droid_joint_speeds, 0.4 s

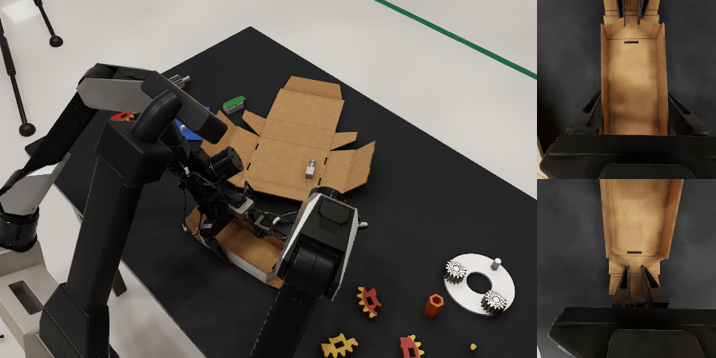R joints 25 102 -72 30 7 -77, 310 -137 27, -7 33 -94, 98 19 0, 19. L joints -47 109 -59 -15 -9 41, 289 -23 16, 9 -66 -74, -99 -15 1, 88. Camera -106 -516 964, 45 47 -76, 72 -69 0

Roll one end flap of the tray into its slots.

[-0.10, -0.15, -0.12, 0.23, 0.25, 0.58, 1.00, 0.00, 0.00, 0.00, 0.00, 0.00, 0.00, 0.20]
